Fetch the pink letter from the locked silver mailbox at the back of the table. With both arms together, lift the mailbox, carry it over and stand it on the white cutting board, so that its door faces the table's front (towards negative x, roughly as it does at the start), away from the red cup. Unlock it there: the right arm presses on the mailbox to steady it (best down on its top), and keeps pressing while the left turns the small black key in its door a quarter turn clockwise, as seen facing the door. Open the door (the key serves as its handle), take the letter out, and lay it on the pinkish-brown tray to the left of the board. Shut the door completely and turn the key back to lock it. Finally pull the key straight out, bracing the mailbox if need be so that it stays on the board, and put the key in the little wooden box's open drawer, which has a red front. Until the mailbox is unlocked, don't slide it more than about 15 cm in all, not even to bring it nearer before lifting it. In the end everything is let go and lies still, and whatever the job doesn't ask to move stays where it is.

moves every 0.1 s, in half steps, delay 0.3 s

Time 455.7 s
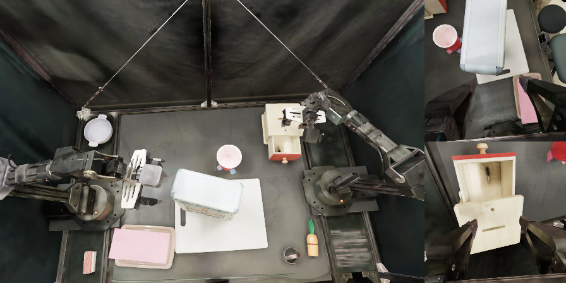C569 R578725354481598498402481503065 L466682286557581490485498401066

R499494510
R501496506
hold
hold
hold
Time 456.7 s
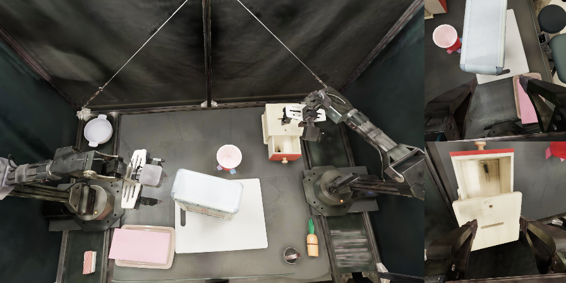C569 R578724355480598499402480503065 L466682286557581490485498401066

hold
hold
hold
hold
hold
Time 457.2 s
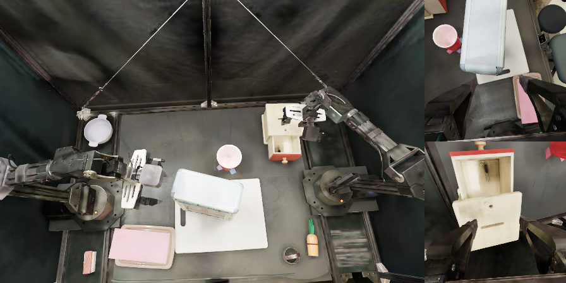C569 R578724355480598499402480503065 L466682286557581490485498401066

done
